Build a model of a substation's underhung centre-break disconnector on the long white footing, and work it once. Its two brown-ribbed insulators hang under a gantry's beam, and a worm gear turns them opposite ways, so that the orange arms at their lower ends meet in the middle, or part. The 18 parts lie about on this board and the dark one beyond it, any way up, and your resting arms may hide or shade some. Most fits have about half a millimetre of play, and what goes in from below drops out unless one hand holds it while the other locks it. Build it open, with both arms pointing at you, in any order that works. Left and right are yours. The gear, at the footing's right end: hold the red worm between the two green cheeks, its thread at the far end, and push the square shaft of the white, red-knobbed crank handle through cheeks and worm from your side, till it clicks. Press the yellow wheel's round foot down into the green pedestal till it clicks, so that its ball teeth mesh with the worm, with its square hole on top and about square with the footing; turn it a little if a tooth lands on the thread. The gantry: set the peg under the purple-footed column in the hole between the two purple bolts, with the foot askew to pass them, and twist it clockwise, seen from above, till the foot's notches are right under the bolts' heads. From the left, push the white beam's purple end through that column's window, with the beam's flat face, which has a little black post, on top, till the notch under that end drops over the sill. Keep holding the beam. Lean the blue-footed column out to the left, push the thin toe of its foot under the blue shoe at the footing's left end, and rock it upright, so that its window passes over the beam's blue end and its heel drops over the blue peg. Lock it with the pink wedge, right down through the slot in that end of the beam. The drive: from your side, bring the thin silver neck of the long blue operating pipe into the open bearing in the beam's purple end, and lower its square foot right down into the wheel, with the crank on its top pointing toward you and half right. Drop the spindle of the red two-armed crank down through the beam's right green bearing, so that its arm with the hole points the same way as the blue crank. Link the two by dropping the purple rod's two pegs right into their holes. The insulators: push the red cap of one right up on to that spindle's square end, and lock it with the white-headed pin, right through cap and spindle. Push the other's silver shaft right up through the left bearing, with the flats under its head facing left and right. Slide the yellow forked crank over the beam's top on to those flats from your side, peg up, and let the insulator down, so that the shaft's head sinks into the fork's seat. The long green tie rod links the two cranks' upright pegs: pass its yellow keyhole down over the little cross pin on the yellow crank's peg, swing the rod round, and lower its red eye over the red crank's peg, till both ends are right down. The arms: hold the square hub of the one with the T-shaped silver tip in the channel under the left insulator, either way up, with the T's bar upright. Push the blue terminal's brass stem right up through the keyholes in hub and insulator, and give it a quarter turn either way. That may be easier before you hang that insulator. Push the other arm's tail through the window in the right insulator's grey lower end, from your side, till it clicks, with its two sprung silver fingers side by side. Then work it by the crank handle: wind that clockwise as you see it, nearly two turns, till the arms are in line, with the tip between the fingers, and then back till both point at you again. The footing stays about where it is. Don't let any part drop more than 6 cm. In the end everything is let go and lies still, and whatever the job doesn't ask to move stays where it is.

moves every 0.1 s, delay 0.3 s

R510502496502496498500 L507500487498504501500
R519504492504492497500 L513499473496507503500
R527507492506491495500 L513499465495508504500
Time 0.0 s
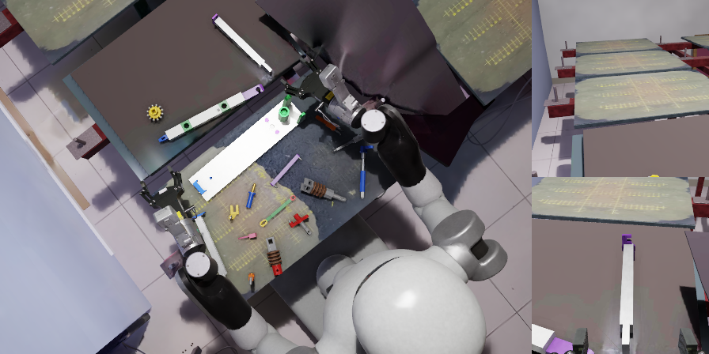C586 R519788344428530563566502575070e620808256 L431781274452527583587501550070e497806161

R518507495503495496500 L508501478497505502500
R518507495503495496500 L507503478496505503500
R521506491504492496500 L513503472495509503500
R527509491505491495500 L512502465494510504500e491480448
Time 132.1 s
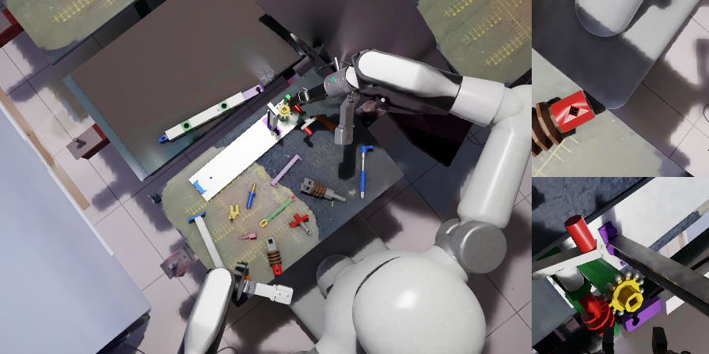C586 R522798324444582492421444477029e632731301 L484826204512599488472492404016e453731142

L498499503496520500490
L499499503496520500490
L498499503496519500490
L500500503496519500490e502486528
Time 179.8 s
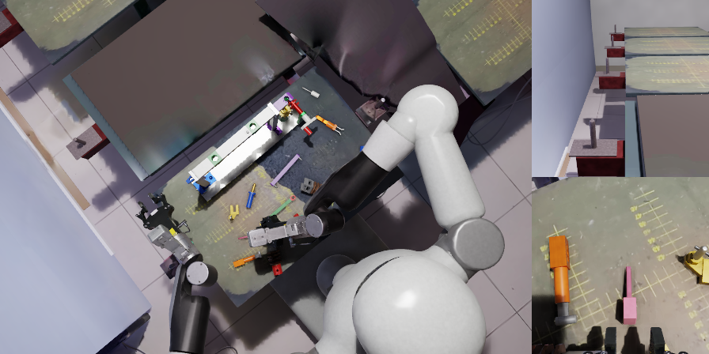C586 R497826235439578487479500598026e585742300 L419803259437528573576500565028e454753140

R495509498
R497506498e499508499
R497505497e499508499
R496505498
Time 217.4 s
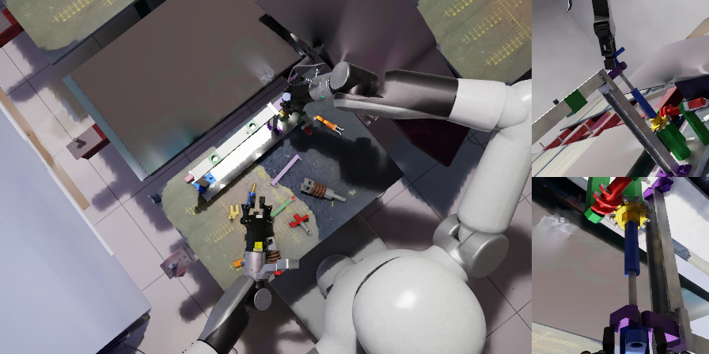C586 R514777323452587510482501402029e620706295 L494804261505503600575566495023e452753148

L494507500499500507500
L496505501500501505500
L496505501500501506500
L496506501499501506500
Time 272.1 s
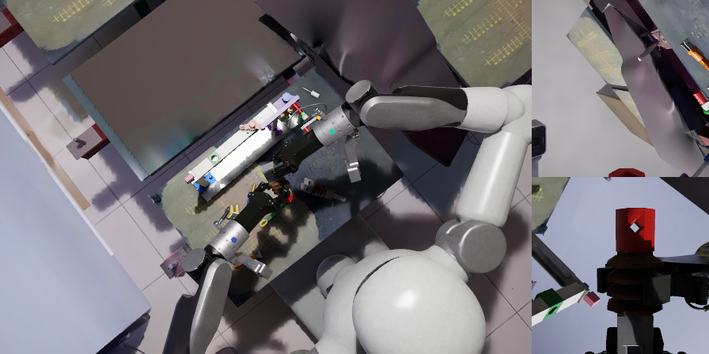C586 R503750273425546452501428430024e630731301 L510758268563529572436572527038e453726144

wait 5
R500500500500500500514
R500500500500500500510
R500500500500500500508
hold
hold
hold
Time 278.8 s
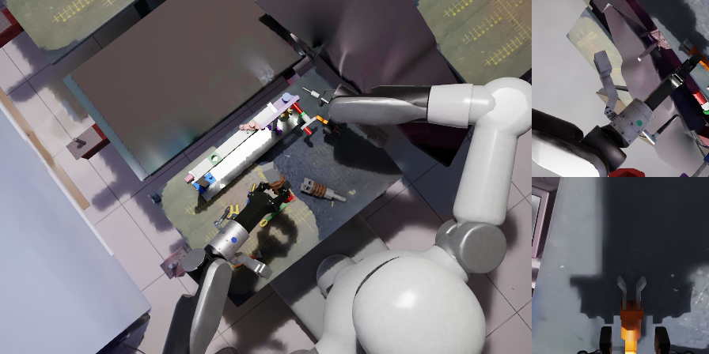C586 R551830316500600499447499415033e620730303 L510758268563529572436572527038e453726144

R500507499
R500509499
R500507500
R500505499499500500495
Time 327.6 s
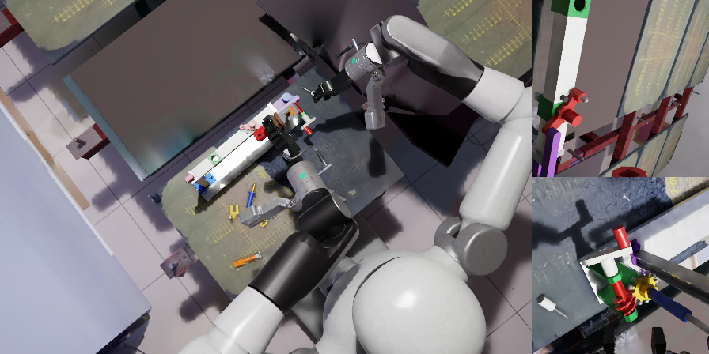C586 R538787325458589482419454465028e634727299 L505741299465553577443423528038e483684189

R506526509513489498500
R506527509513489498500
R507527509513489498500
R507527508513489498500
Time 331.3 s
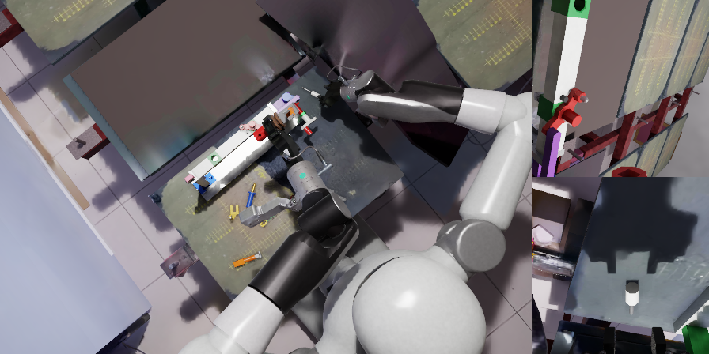C586 R543822338466591523447501415028e637738300 L505741299465553577443423528038e483684189

R496513502
R497511502
R498508502
R499507501
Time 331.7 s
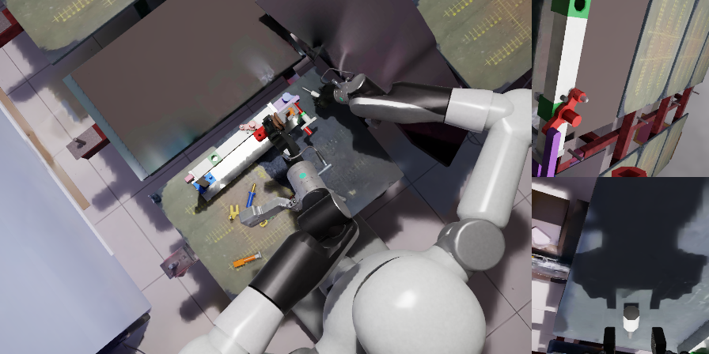C586 R541829339467592522447501415028e633740301 L505741299465553577443423528038e483684189

R498507502
R498508502
R498507501
R499505501
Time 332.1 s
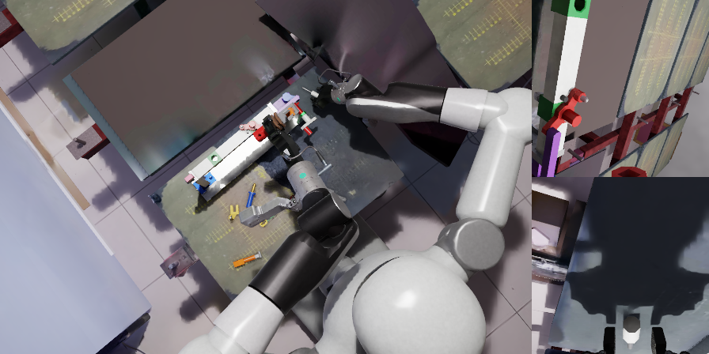C586 R540832340467592522447501415028e631740302 L505741299465553577443423528038e483684189

R500503501
R500502500501499500473
R500501500501499500473
R501501499500500500485
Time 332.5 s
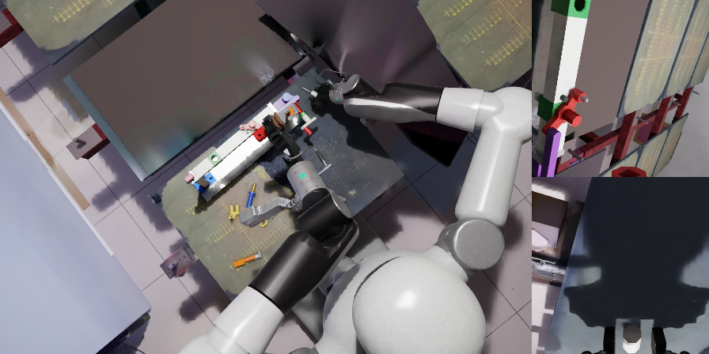C586 R539834340467592522447501415028e630741302 L505741299465553577443423528038e483684189

R501501500500500500490
R501500500500500500490
R501500500500500500490
hold
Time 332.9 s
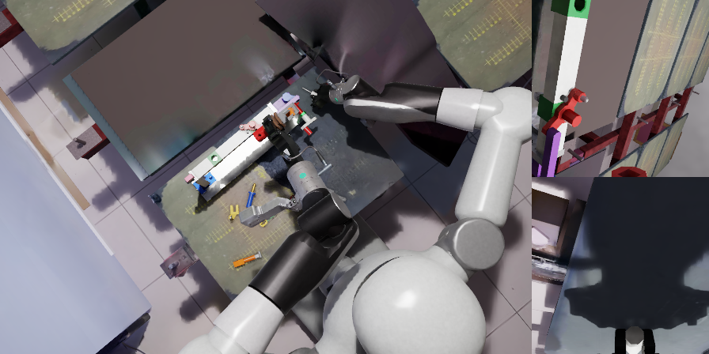C586 R539834340466591523448502415012e630741302 L505741299465553577443423528038e482684189

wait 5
L512510496498500492490
L523519491496501485490
L518514493497501489490
L518514493496501488490
L525519491495502484490
L518514493497501489490e496503500
L519515493497501489490e496504501
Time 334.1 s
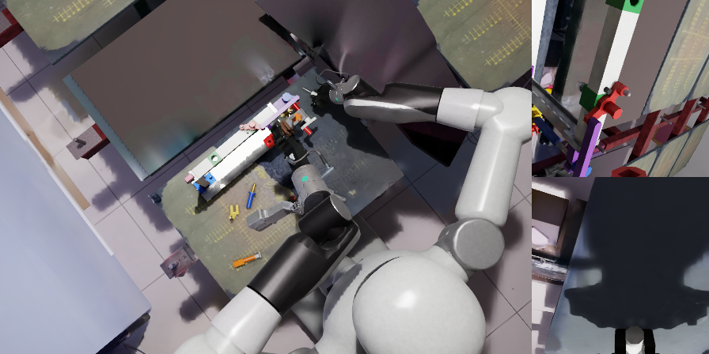C586 R539834340466591523448502415012e630741302 L512747296476563574430436532038e480686189

L524519491495501485490
L518515492496501488490
L518514493497501488490
L525519491495501484490
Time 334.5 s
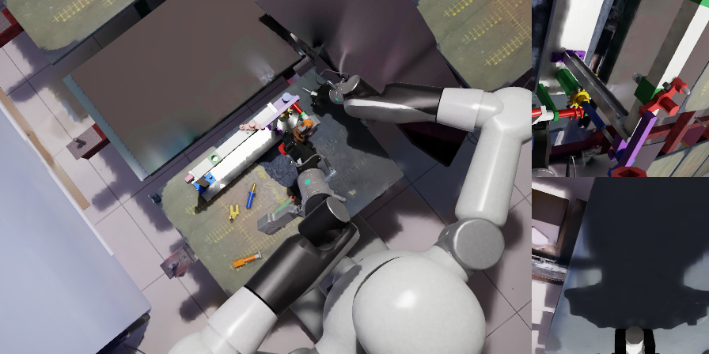C586 R539834340466591523448502415012e630741302 L521755292490571570420453537038e478688189

L519516492496501489490
L519514493497501488490
L526516490495501483490
L527515489494500480490
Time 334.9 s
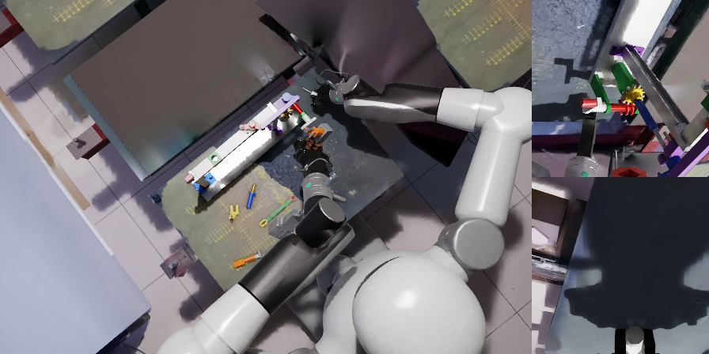C586 R539834340466591523448502415012e630741302 L529761289503575566414468540038e474692190

L526509491495500480490
L525505492496499480490
L524504492496499481490
L524503491496499481490
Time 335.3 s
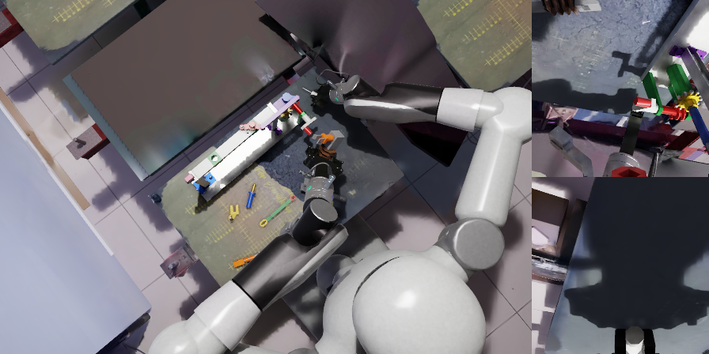C586 R539834340466591523448502415012e630741302 L539766285523575561409494541038e470698191

L524503491495499480490e486525502
L524503491495499480490e486527502
L524504492495498480490
L521502493496498480490
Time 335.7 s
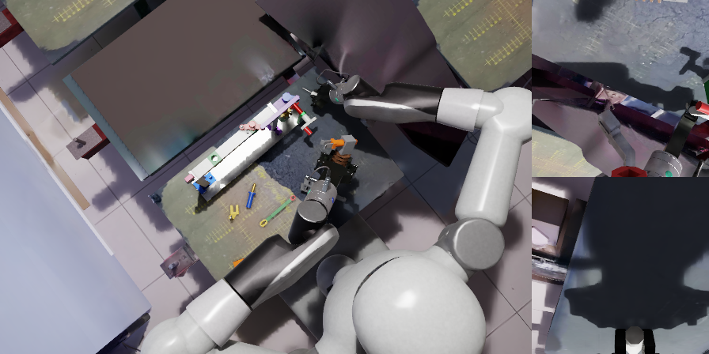C586 R539834340466591523448502415012e630741302 L549767282542570558411522539038e465706191

L517499494496498480490
L511497497496496480490
L508495499496495480490
L507494499496495481490
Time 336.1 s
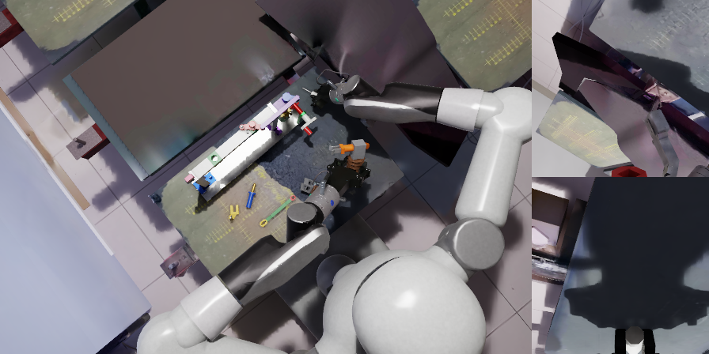C586 R539834340466591523448502415012e630741302 L557767280559559556419548535038e460715191

L507493499497495481490
L507493499497495481490
L506495499496495480490
L502495500496495480490
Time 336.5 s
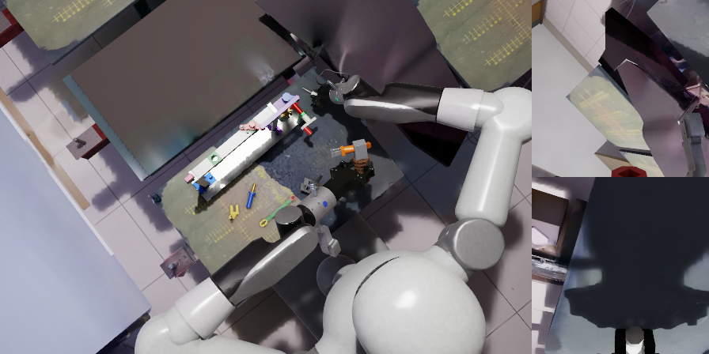C586 R539834340466591523448502415012e630741302 L560764280569543558434570527038e457725189

L497497501496494481490
L493498503497493483490
L492499503497493486490
L492500503497494489490
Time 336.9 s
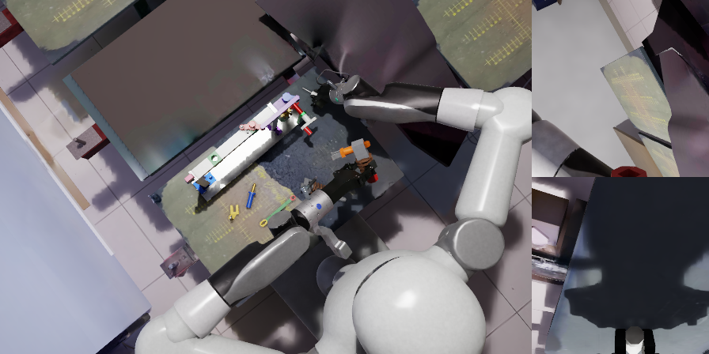C586 R539834340466591523448502415012e630741302 L560762280574526562454587519038e454734186

L496500501499497494490e499514495
L496499501499498494490e499514495
L495499501498497492490
L493499502498496491490
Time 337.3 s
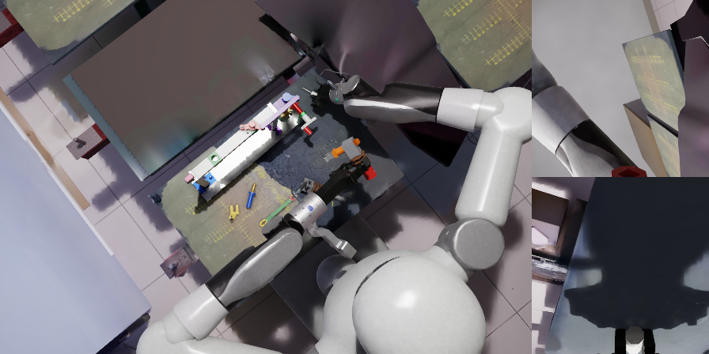C586 R539834340466591523448502415012e630741302 L557762281572517567466593513038e453740183

L493499502498495491490
L496499502499497494490
hold
hold
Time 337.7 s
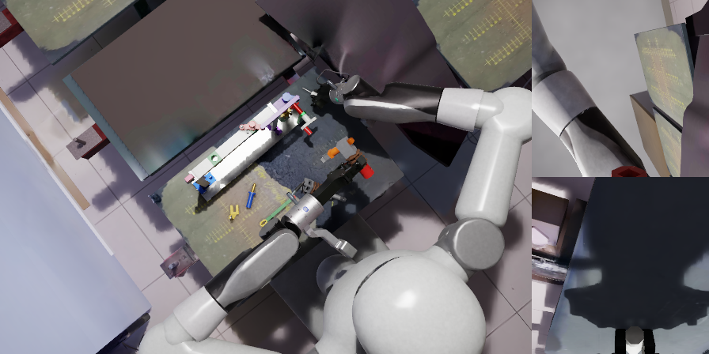C586 R539834340466591523448502415012e630741302 L555762282570511571476597509038e453744181

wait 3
L493501502498496492490
L486501504497492485490
L479508503495490484490
L476512502495490484490
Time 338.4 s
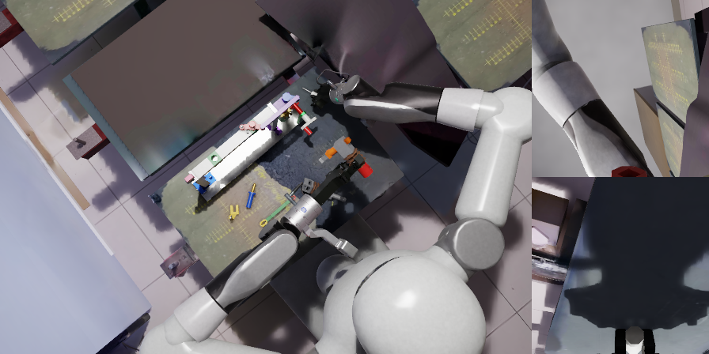C586 R539834340466591523448502415012e630741302 L554761282569507572482598508038e452748179

L473514503495489485490
L473516503494489485490
L473516502494489485490
L472518502494488485490
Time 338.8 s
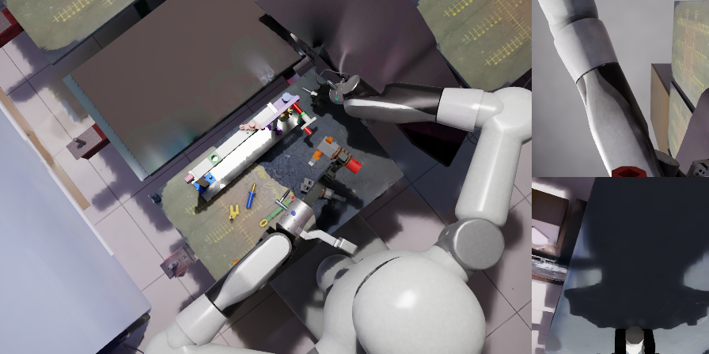C586 R539834340466591523448502415012e630741302 L544765284557497582504600501038e453755173

L471522500494489486490
L472524498494489486490
L480518499496492491490
L482519498495493492490
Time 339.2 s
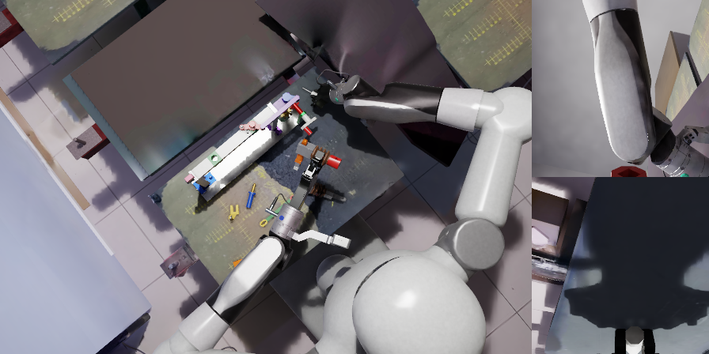C586 R539834340466591523448502415012e630741302 L532771285542493590526596495038e454762167

L475521498494491489490
L480519498495493492490
L481520497495493492490e505512487
L477524496494491489490e506513486
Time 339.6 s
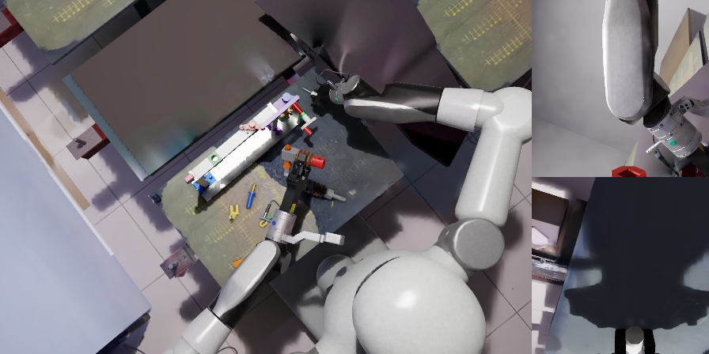C586 R539834340466591523448502415012e630741302 L523779285529494595542591493038e455766162

L481523496495493491490
L483523496495493492490
L479525496494492490490
L482523496494493491490
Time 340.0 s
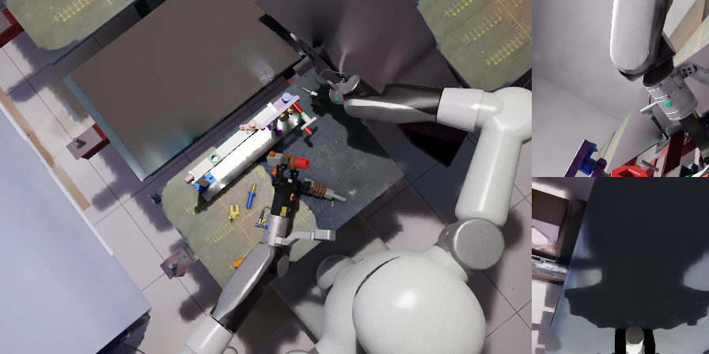C586 R539834340466591523448502415012e630741302 L515788283519498598553584492038e457770157

L483523496494494490490
L482528495493493488490
L485522496495495491490
L488521497495495489490
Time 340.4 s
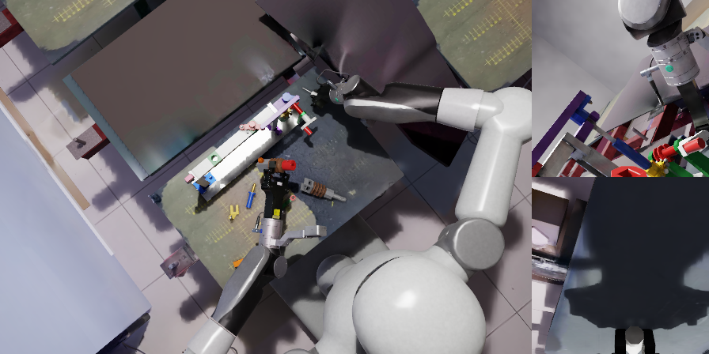C586 R539834340466591523448502415012e630741302 L508797282509504600566575491038e458772154

L484526499494494485490
L486527502494495483490
L490522505495496482490
L494513511497499482490e507511501
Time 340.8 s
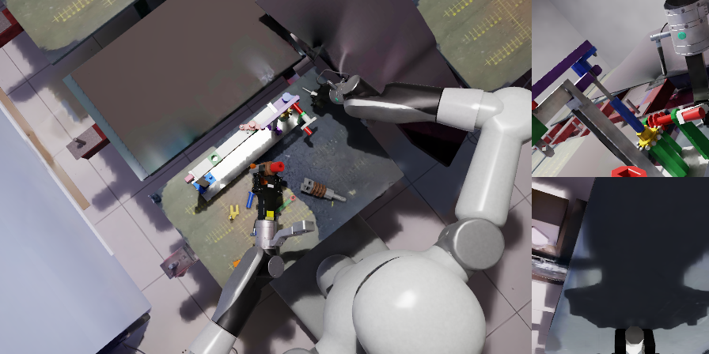C586 R539834340466591523448502415012e630741302 L501807281502512599579560492038e460775152

L496508515498500481490e507511503
L497499520501501481490
L500492523503503482490
L497485528505504482490
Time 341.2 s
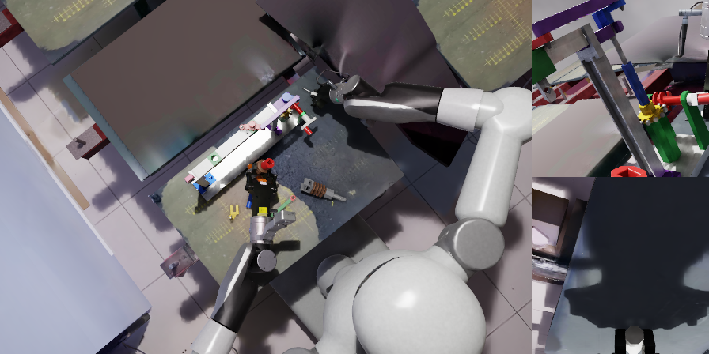C586 R539834340466591523448502415012e630741302 L497814285503517599593536491038e462778153

L494478533507504483490
L490474537508505484490
L489472539509505484490
L491481524506502491490
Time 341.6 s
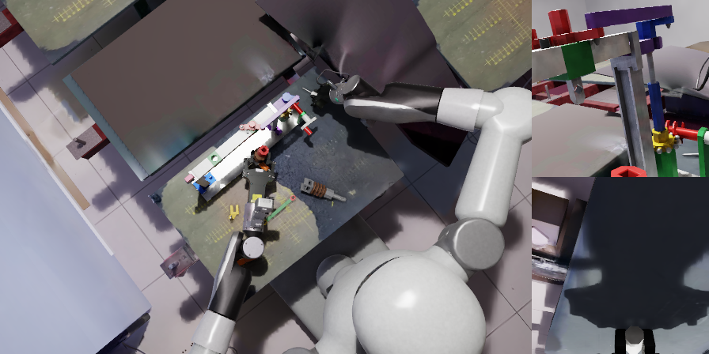C586 R539834340466591523448502415012e630741302 L496810295512509599599510488038e464782159

L498492508502501498490
L501498501
L500498501
hold
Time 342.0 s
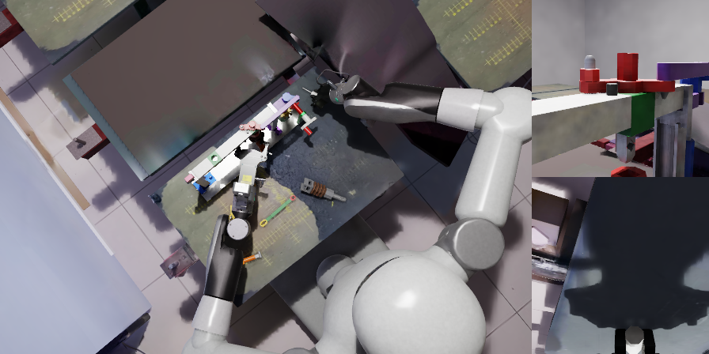C586 R539834340466591523448502415012e630741302 L494803305517500599599497483038e465783165

L501498501
L501498501
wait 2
R500486499
R500472498
R499457489500501502490
R501451479501502502490
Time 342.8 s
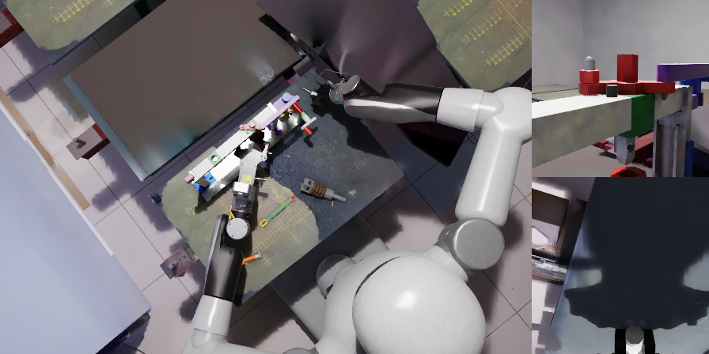C586 R540833339467592522448502415012e631740302 L494802305517499599599497483038e465783166

R501449474501503503490
R500449472501503504490
R498450472501503504490
R496450472502503503490
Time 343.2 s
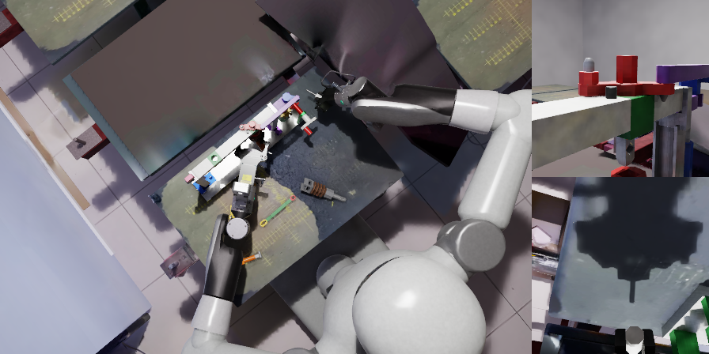C586 R541816332467592523445501417012e637736300 L494802305517499599598497483038e465783166

R493449473502503503490
R491449472502503504490
R488449473502504505490
R486450472502504505490
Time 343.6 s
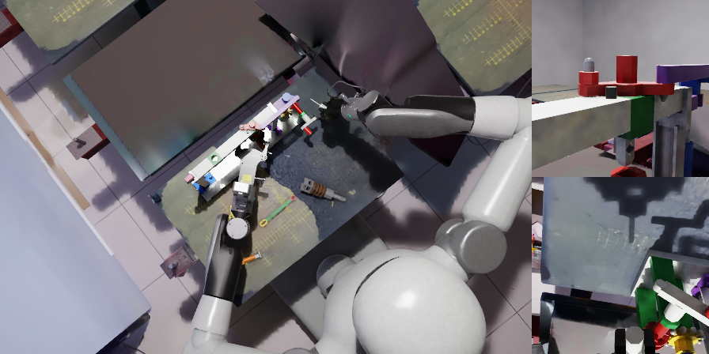C586 R541797319466591525440499420012e641732297 L494802305517499599598497483038e465783166

R481451473502505505490
R477452473502505505490
R470457475503505505490
R463461477503506505490
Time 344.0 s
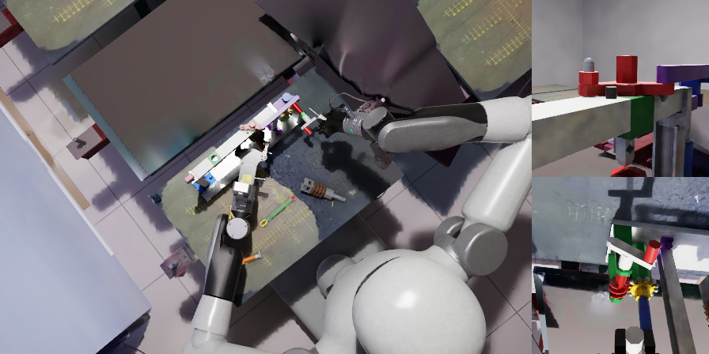C586 R536778308463588528434496425012e638725297 L494802305517499599598497483038e465783166

R467476486502505504490e468467497
R475490495501502502490e479474494
R484497501501502501490
R487497501
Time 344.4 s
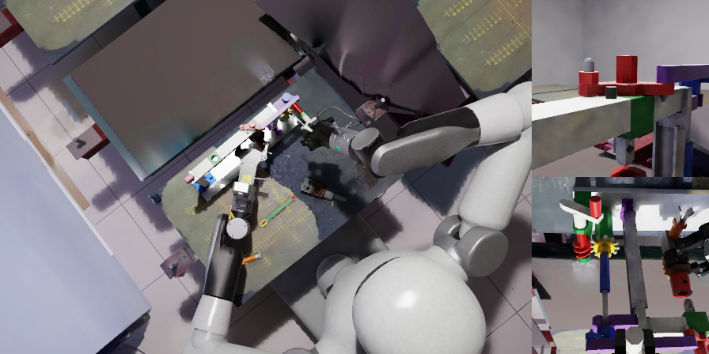C586 R524765299460585533428493431012e628715298 L494802305517499599598497483038e465783166

R489498500501501501490e491484493
R490499500e493481491
R492497501501502501490
R492497500
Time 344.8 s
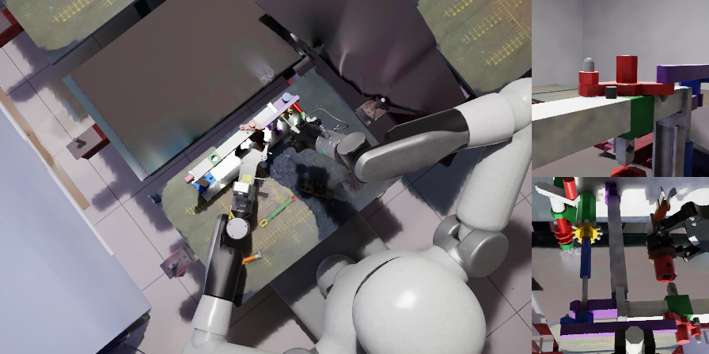C586 R518765299460585534427492432012e622708296 L494802305517499599598497483038e465783166

R492499499e493486493
R493499500500501501490e494484491
R496497502
R498498500
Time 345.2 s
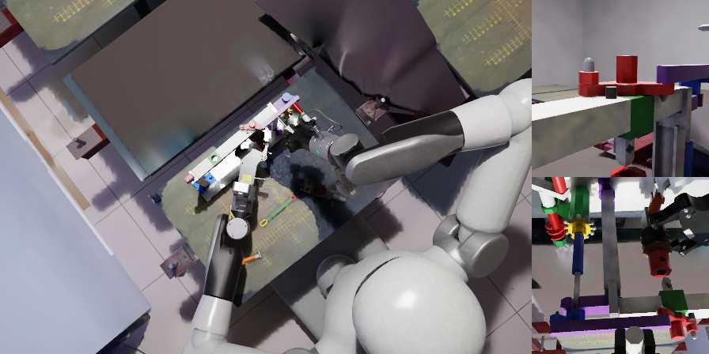C586 R515764299460585535426492434012e619704294 L494802305517499599598497483038e465783166

hold
hold
hold
hold
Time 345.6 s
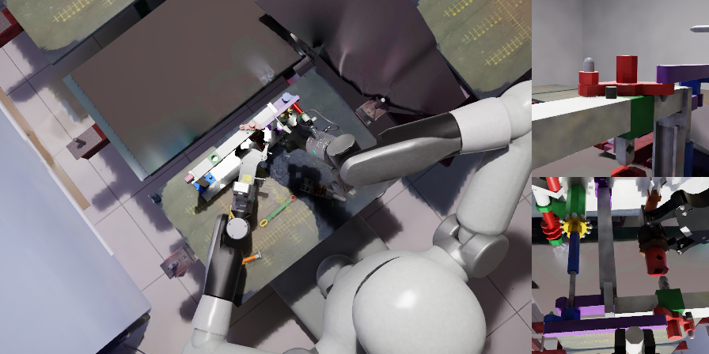C586 R514764299459584536425492434012e618701292 L494802305517499599598497483038e465783166

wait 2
L499496499501500500490
L498492498502500499490
L498491499
L498492500
L499493500
L498493500
L498495500
L498496500
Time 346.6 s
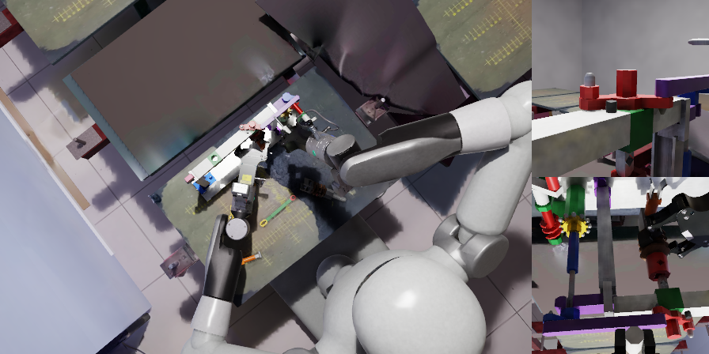C586 R514764299459584536425492434012e618701292 L494799305517498598598496482038e465783165

L499498499
L499498499
hold
hold
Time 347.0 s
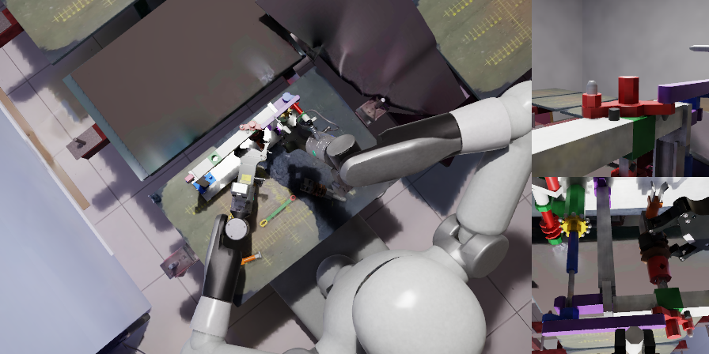C586 R514764299459584536425492434012e618701292 L493798305517498598598496483038e464782165

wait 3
L500495500
L500491500
L500488501
L500488501500500501490
L500492500
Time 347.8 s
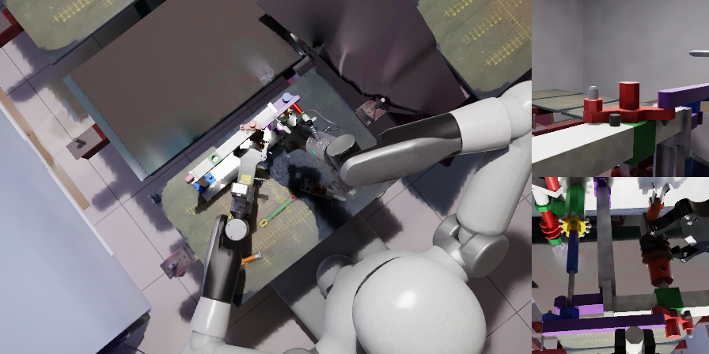C586 R514764299459584536425492434012e618701292 L493797305517498599598496483038e464782165

L500497500
hold
hold
R505501486500501499490
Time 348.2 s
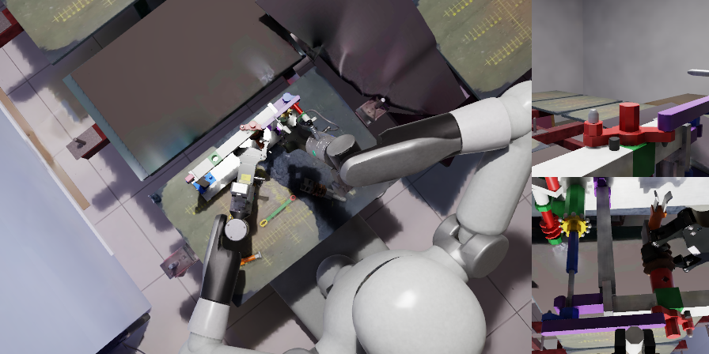C586 R514764299459584536425492434012e618700292 L493794305517498599598497483038e463781164

R510503472500502498490
R510503472501501498490
R502513477501502497490e485480486
R495523478501503495490e471477483
R495520484502502495490
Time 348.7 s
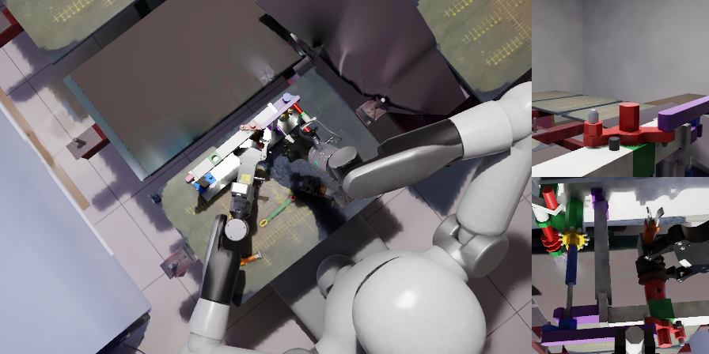C586 R517765291462585537423493436012e615697290 L493794305517498599598497483038e463781164

R489522495501502496490
R484526503500503497490
R484526505499502497490e470497493
R491516502e482493491
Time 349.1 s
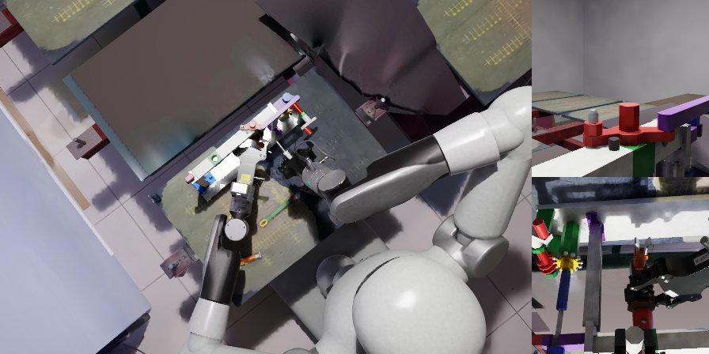C586 R514772285467586539420497440012e607692286 L493794305517498599598497483038e463781164

R494510506501501498490
R492510508
R492511507
R494510505
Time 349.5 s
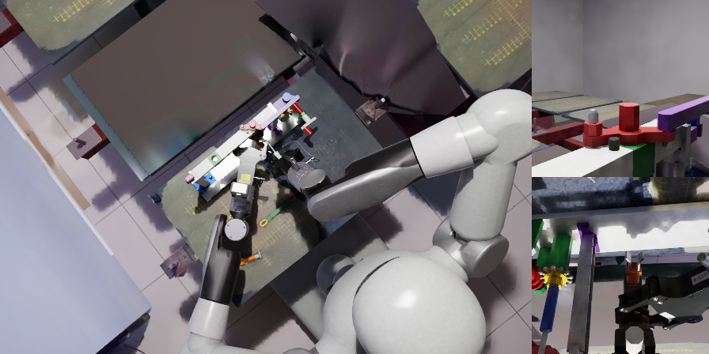C586 R508779287470587539419498441012e598692284 L493794305517498599598497483038e463781164

R495509504500501499490e490499496
R496508504e490498495
R496505505
R496505505
